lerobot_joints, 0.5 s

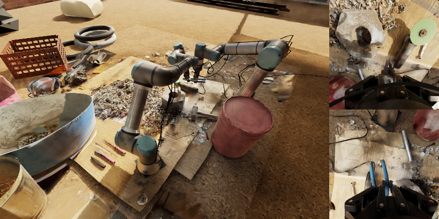R joints 103 -101 120 -108 -90 -19, 347 -230 196, 0 0 -100, -54 84 0, 17. L joints 29 -53 64 -106 -110 74, 406 -201 191, -26 -24 -94, 70 -72 -1, 29. Camera -548 702 1042, 60 -41 -68, -56 -83 0
{"right_j1.pos": 103.3, "right_j2.pos": -101.2, "right_j3.pos": 119.6, "right_j4.pos": -108.2, "right_j5.pos": -90.1, "right_j6.pos": -19.4, "right_grip.pos": 20, "left_j1.pos": 28.7, "left_j2.pos": -52.8, "left_j3.pos": 63.8, "left_j4.pos": -106.3, "left_j5.pos": -110.2, "left_j6.pos": 73.8, "left_grip.pos": 33}

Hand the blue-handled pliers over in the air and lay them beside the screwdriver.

{"right_j1.pos": 102.9, "right_j2.pos": -103.6, "right_j3.pos": 118.0, "right_j4.pos": -104.3, "right_j5.pos": -90.1, "right_j6.pos": -19.8, "right_grip.pos": 27, "left_j1.pos": 28.7, "left_j2.pos": -52.8, "left_j3.pos": 63.7, "left_j4.pos": -106.4, "left_j5.pos": -110.2, "left_j6.pos": 73.8, "left_grip.pos": 0}
